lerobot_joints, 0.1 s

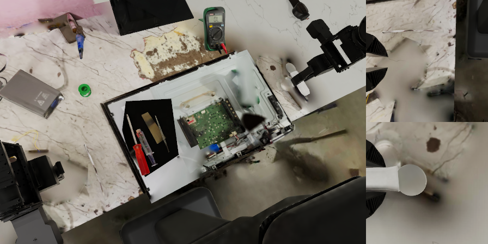R joints -99 -82 112 -84 -91 74 3, 330 -562 22, -1 0 -100, 2 -100 0, 37. L joints -118 80 -121 -127 -17 -41 -74, 305 282 130, 8 0 -100, -3 100 0, 16. Camera 206 134 713, 18 -30 -94, -40 -89 21
{"right_j1.pos": -99.0, "right_j2.pos": -81.5, "right_j3.pos": 111.6, "right_j4.pos": -83.5, "right_j5.pos": -90.8, "right_j6.pos": 73.9, "right_j7.pos": 3.2, "right_grip.pos": 39, "left_j1.pos": -117.8, "left_j2.pos": 80.1, "left_j3.pos": -121.2, "left_j4.pos": -127.0, "left_j5.pos": -16.7, "left_j6.pos": -40.7, "left_j7.pos": -73.8, "left_grip.pos": 17}

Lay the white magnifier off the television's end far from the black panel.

{"right_j1.pos": -99.3, "right_j2.pos": -81.4, "right_j3.pos": 111.4, "right_j4.pos": -83.5, "right_j5.pos": -90.8, "right_j6.pos": 74.3, "right_j7.pos": 3.2, "right_grip.pos": 52, "left_j1.pos": -117.1, "left_j2.pos": 77.2, "left_j3.pos": -121.3, "left_j4.pos": -128.9, "left_j5.pos": -16.4, "left_j6.pos": -36.2, "left_j7.pos": -73.6, "left_grip.pos": 19}
